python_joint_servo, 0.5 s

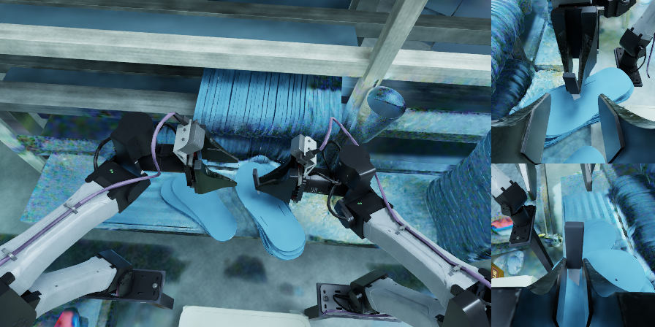R joints 29 66 36 25 -56 2, 209 -32 249, 8 100 -5, 99 -9 -13, 17. L joints -28 63 47 10 59 5, 207 36 307, 5 -100 -5, -100 -5 0, 53. Camera -93 1 858, 50 1 -87, 7 -100 3
right.servo_j([0.502, 1.153, 0.623, 0.431, -0.982, 0.042])
right.gripper.move(0.017)
left.servo_j([-0.491, 1.095, 0.822, 0.177, 1.034, 0.080])
left.gripper.move(0.053)

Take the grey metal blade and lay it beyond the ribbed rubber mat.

right.servo_j([0.513, 1.146, 0.660, 0.480, -1.059, 0.021])
right.gripper.move(0.000)
left.servo_j([-0.501, 1.112, 0.806, 0.235, 1.061, 0.053])
left.gripper.move(0.052)
